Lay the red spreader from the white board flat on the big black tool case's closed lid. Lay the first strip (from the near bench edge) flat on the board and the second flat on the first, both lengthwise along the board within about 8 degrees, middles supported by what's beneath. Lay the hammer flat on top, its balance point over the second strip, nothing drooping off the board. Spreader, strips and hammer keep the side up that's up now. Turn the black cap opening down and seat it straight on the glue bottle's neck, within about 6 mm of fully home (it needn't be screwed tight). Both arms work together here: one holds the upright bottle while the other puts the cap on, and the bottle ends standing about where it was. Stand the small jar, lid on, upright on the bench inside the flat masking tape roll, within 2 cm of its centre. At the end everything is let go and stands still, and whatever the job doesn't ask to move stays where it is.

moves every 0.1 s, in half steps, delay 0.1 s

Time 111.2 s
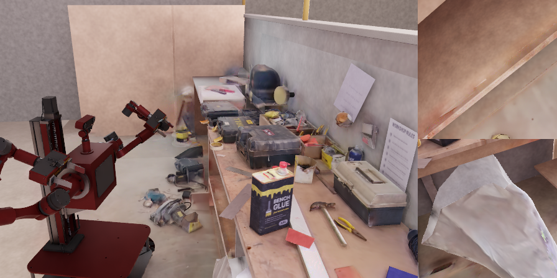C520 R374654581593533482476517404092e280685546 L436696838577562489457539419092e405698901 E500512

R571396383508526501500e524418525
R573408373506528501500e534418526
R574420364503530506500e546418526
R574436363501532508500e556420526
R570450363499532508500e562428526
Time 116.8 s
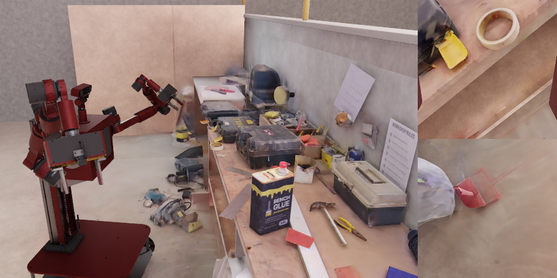C520 R410623496521592468417499444092e358600571 L456652835578562489457539418053e410661898 E500512

R500496500511500507500 L512472498
R500496500509500507500e502468482 L512472498
R500496500509500507500e500468482 L512472498
R498496500511500507500 L512472498
R498498500511500507500 L512472500
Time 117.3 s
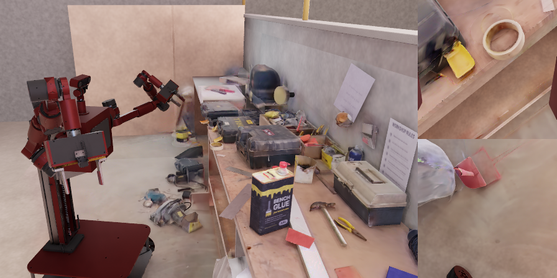C520 R410623496515596478417500444092e361593567 L460645835578562489457539418053e409652899 E500512

R498498500509500507500 L512472500
R498496500509500507500 L512474498
R500496500509500507500 L510474499
R500498500509500507500 L510476499
R500498500509498505500 L510478499
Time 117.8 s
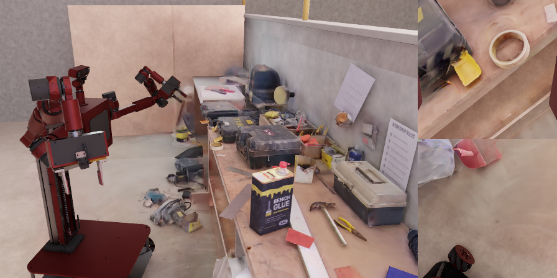C520 R410623497509599486417500444092e364586564 L463638834578562489457539418053e407645900 E500512

R498496500507498505500 L508480499
R498496500507500505500 L508482499
L506486501
R500498500504500501500 L504486501
R500500502505500503500 L504488499
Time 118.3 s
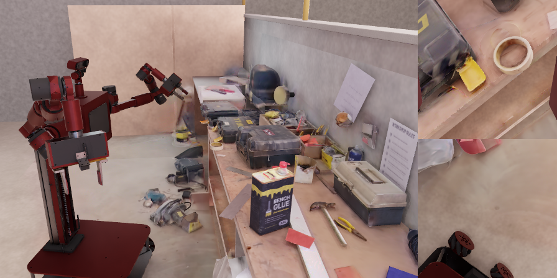C520 R410623496506599491417500444092e366582562 L465634834578562489457539418053e406639901 E500512

R498496500505500503500 L506486499
R500498500504500501500 L506488499
R500498500504500501500 L504490499
L504492499
R498496500503500504500 L504490499
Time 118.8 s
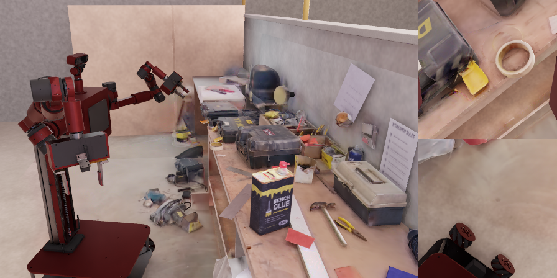C520 R410623497504600494417500444092e367580560 L466632834578562489457539419053e405636902 E500512

L502494500
R500498500502500502500 L502492500
L502494500
R500498500502500502500 L502494502
L502496500
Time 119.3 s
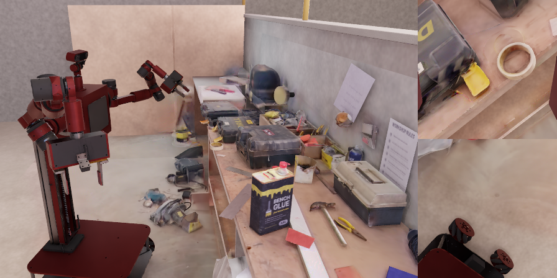C520 R410623497502600496417500444092e368577559 L466630834578562489457539419053e404633902 E500512

L502494500
R500504500504500501500 L502496500
R500504500 L502496500
R498502500 L502492500e500492500
R500506502 L502494500
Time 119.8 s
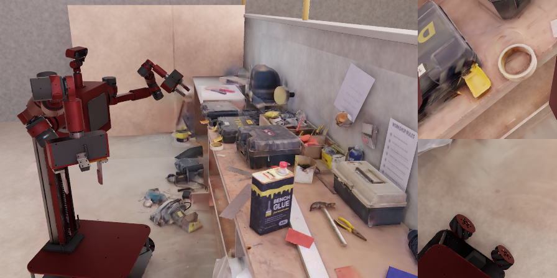C520 R410622497502600498417500444092e368575558 L467629834578562489457539419053e403631903 E500512

R500506502502500502500 L502496500
R500506500 L502496500
R500504500504500501500e497492494 L502496500
Re499488494 L502496500
L500496500
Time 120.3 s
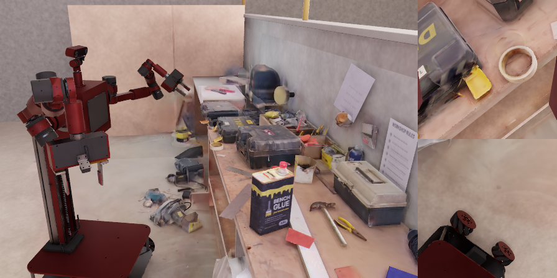C520 R409622497501600500417501444092e368575558 L468628834578562489457539419053e403630903 E500512

hold
R500506500
R500504500
hold
hold
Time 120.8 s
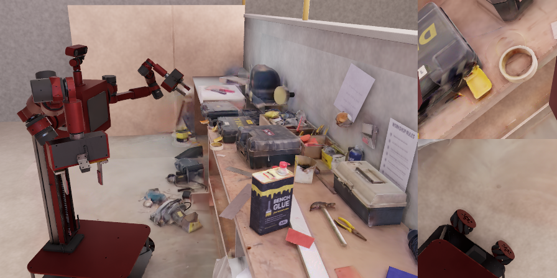C520 R410623497501600500418501443092e368574558 L468628834578562489457539419053e402630903 E496517

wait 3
E400632
E400632
E446586
E488523
hold
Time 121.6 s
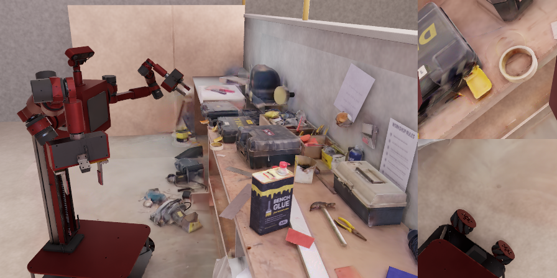C520 R410623497501600500418501443092e369574558 L468628834578562489457539419053e402630903 E480538

hold
B505500503
B510500506
B515500509
B518500510
B519500512
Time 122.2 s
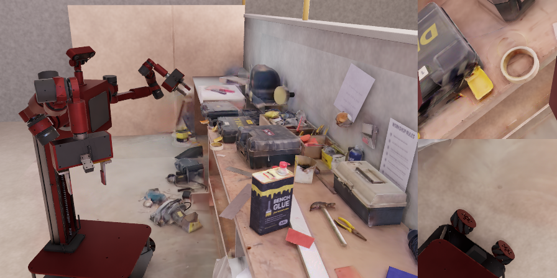C520 R413623497501600500418501443092e371574558 L469628834578562489458539418053e403630903 E480538

B519500512
B519500512
B519501512
B519501513
B520501513
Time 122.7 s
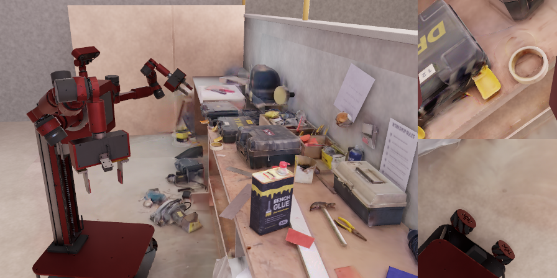C520 R427623499501600500420501440092e383574558 L472628838578562492460539417053e404630905 E480538

B520501513
B520501513
B519501512
B519501512
B519501512
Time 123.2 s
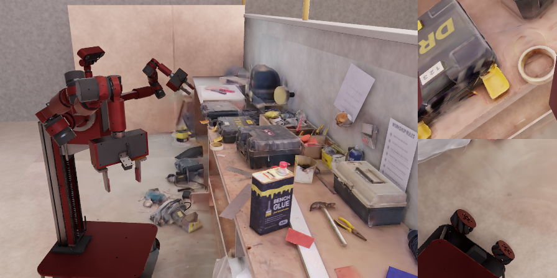C520 R439623501501600500421501438092e393574559 L475628841578562494462539416053e405630906 E480538

B519501512
B520501513
B520501513
B519501513
B519501513
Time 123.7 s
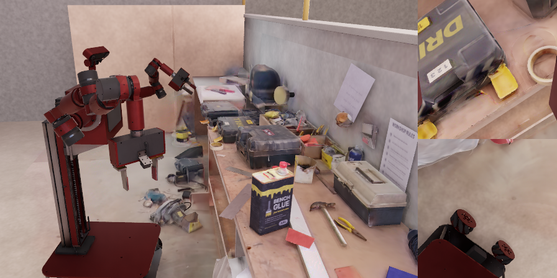C520 R451623504501600500423501436092e404574560 L478628844578562496465539415053e407630907 E480538

B519501512
B519501512
B520501512
B520501512
B520501513
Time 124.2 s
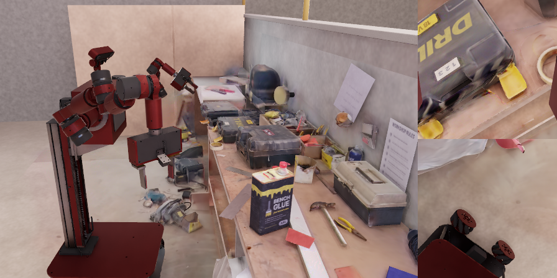C520 R464623507501600500425501434092e415574562 L481628848578562498467539414053e408630909 E480538

B519501513
B519501513
B519501513
B519501512
B519501512
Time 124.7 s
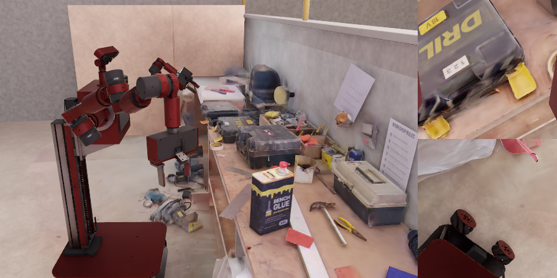C520 R476623510501600500427501432092e426574564 L483628852578562501470539413053e408630911 E480538

B520501512
B520501512
B520501513
B519501513
B519500513
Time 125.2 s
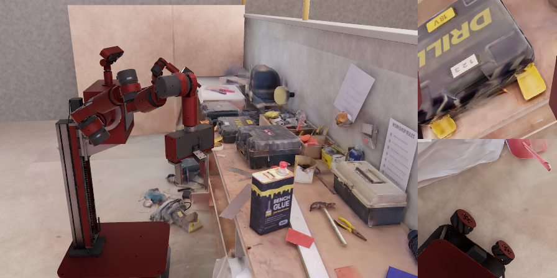C520 R489623514501600500429501430092e437574566 L486628855578562503472539412053e410630912 E480538

B519500513
B519500512
B520501512
B520501512
B520501512
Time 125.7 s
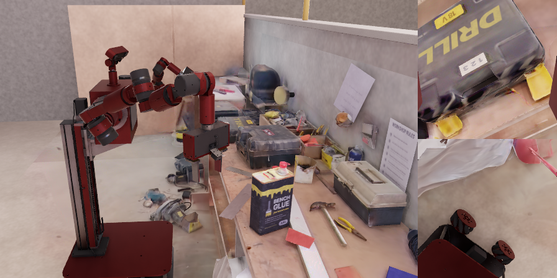C520 R502623519500600501431501427092e449574569 L489628860578562505475539411053e410630914 E480538

B519501513
B519501513
B519501513
B519501513
B520501512
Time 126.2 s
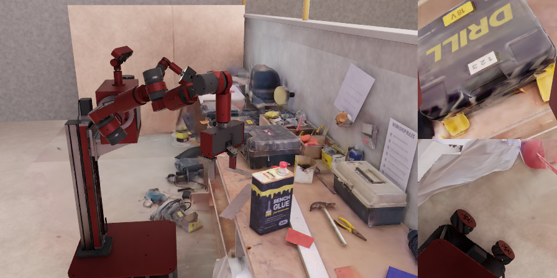C520 R515623523500600501433501425092e460574572 L491628864578562508478539411053e411630916 E480538

B520501512
B520501512
B519500512
B519500513
B519500513
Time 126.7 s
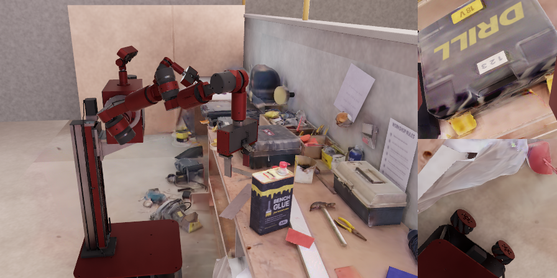C520 R525623527500600501435501424092e470574575 L493628867578562510480539410053e412630917 E480538

B519501513
B520501513
B520501512
B520501512
B520501512
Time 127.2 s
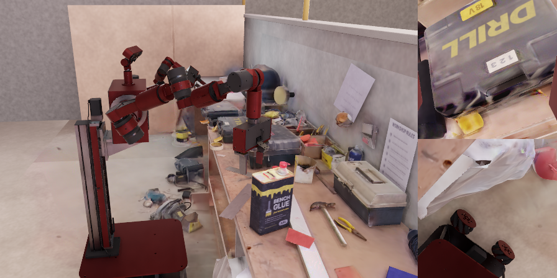C520 R537623533500600501438501422092e480574578 L495628871578562512483539410053e412630919 E480538

B519501513
B519501513
B519500513
B519500513
B520500512
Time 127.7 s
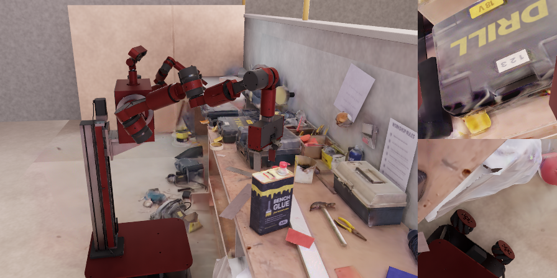C520 R550623539500600501440501420092e492574583 L497628876577562514485539409053e413630921 E480538

B520501512
B520501512
B519501512
B519501513
B519500513
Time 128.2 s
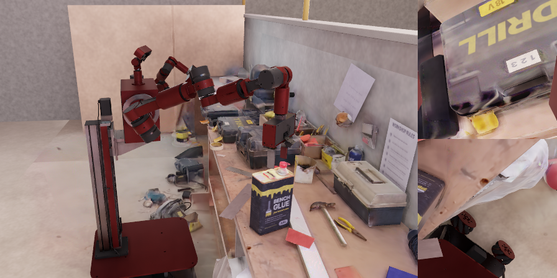C520 R561623544500600501442501419092e501574586 L499628879577562516488539409053e414630922 E480538

B519500513
B520500513
B520501512
B520501512
B520501512
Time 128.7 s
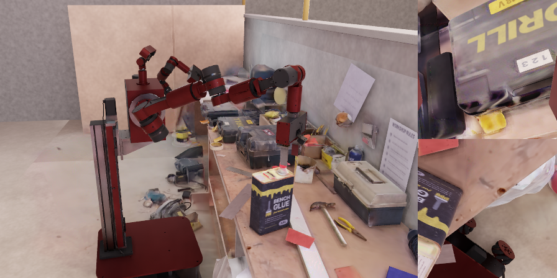C520 R573623550500600501445501417092e512574591 L501628884576562519491539409053e414630924 E480538

B519501513
B519500513
B519500513
B519500513
B520501512
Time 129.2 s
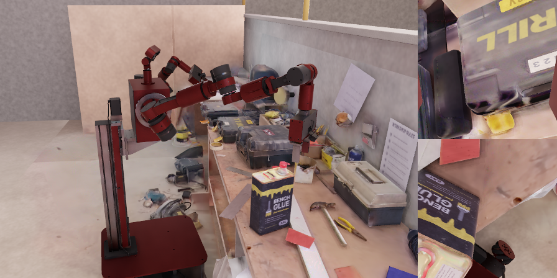C520 R584623557500600501447501415092e522574596 L502628888576562521493539408053e415630926 E480538

B520501512
B520501512
B520500512
B519500513
B519500513
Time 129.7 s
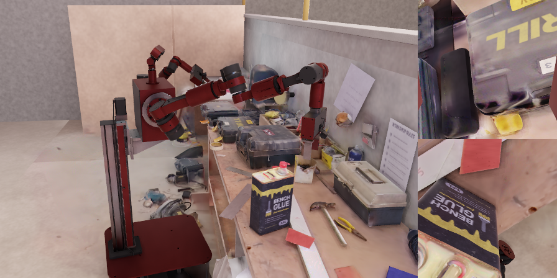C520 R594623563500600501449501414092e531574600 L504628892575562523496539408053e415630927 E480538

B519501513
B519501513
B520501512
B520500512
B520500512
